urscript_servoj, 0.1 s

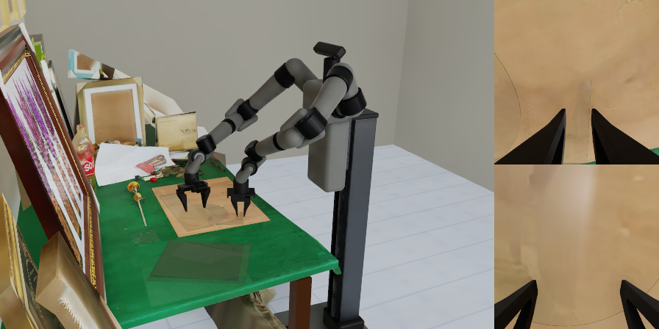R joints -42 22 -53 -80 -20 31 -69, 509 -50 19, -2 21 -98, 99 11 0, 70. L joints -63 31 -91 -103 1 47 -46, 363 57 16, 1 -1 -100, -95 30 -1, 22. Camera 901 1644 821, -31 -89 -34, -94 33 0
servoj([-0.7300, 0.3866, -0.9232, -1.3877, -0.3568, 0.5389, -1.2079]) # right
rq_move(57) # right
servoj([-1.0926, 0.5413, -1.5931, -1.7972, 0.0202, 0.8132, -0.8033]) # left
rq_move(193) # left

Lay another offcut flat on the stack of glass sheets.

servoj([-0.7022, 0.3898, -0.9426, -1.3724, -0.3539, 0.5453, -1.2179]) # right
rq_move(52) # right
servoj([-1.0861, 0.5424, -1.5971, -1.7926, 0.0230, 0.8071, -0.8108]) # left
rq_move(208) # left
